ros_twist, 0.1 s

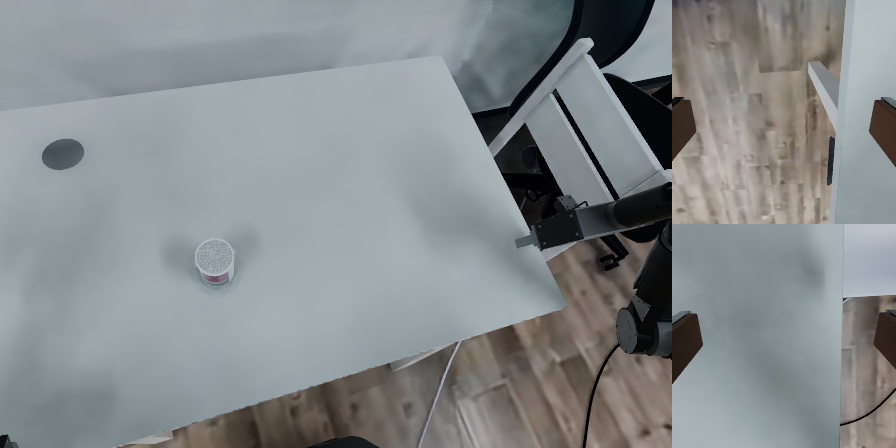R 403 -467 62, 22 3 -97, -3 -100 -4, 74. L 491 457 89, 1 -2 -100, -3 -100 2, 74. Camera 226 87 761, 37 -26 -89, -29 -94 16

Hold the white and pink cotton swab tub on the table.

right_twist: {linear: {x: 0.025, y: 0.158, z: 0.034}, angular: {x: 0.00, y: 0.01, z: 0.52}}
right_gripper: {position: 0.074}
left_twist: {linear: {x: 0.012, y: -0.089, z: 0.007}, angular: {x: -0.36, y: -0.08, z: -0.38}}
left_gripper: {position: 0.074}
